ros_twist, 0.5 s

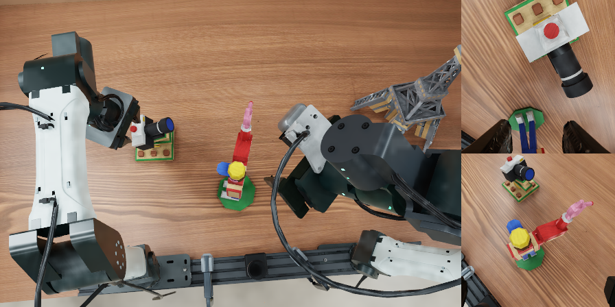R 149 -46 359, 45 50 -74, 72 -69 -3, 94. L 279 240 206, 7 -22 -97, 88 -44 16, 30. Camera -4 50 883, 31 -1 -95, -7 -100 -1

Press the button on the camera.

right_twist: {linear: {x: 0.000, y: -0.001, z: 0.000}, angular: {x: 0.00, y: 0.00, z: 0.00}}
right_gripper: {position: 0.094}
left_twist: {linear: {x: -0.047, y: -0.044, z: 0.041}, angular: {x: 0.26, y: -0.27, z: -0.55}}
left_gripper: {position: 0.047}
